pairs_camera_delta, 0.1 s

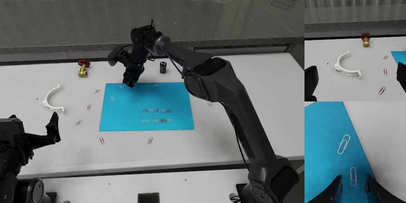R -77 -76 799, -17 57 80, 39 -71 59, 26. L -312 47 545, -8 -63 78, 100 -4 7, 100. Camera 596, 0 -64 -76

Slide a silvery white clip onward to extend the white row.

R: position x=+3 y=+11 z=+11 rotation rx=-0.4 ry=-0.2 rz=-0.3 grip=+1 | L: position x=+0 y=+0 z=+0
